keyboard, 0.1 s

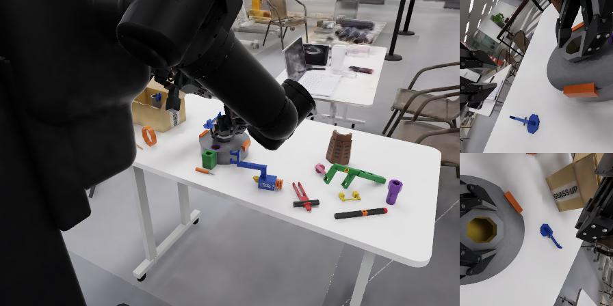R -24 561 1046, -22 70 67, 95 0 31, 62. L -70 464 1169, 71 58 39, -69 46 57, 23. Camera 631, 0 52 85, 100 1 0

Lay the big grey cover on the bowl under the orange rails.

R> d1 r1 w1 z13 L> x1
